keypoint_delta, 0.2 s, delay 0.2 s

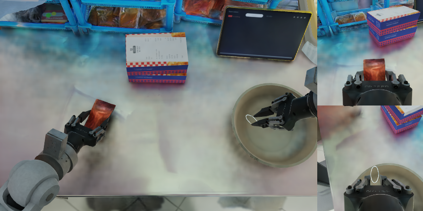R 269 750 240, -47 88 7, 35 11 93, 24. L -160 831 277, 30 62 73, 92 1 -40, 56. Camera 872, 2 94 35, 100 -2 0

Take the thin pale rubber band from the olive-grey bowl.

R497501495477484508471484501 L564499497477498517494500497
